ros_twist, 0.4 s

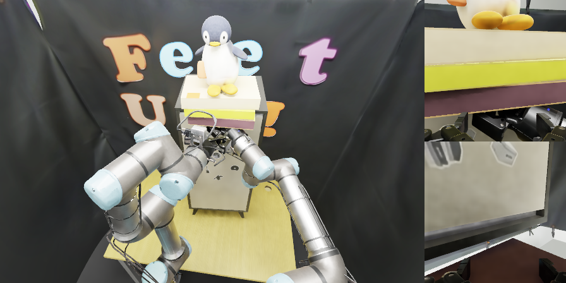R 457 106 961, 73 65 19, -67 75 1, 88. L 317 92 981, 96 -18 -21, -19 -98 -1, 88. Camera -285 6 1500, 72 11 -68, 15 -99 -1

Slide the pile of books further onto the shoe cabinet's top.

right_twist: {linear: {x: 0.011, y: -0.004, z: -0.025}, angular: {x: 0.00, y: 0.00, z: 0.00}}
right_gripper: {position: 0.088}
left_twist: {linear: {x: 0.035, y: -0.018, z: -0.012}, angular: {x: 0.00, y: 0.02, z: 0.17}}
left_gripper: {position: 0.087}
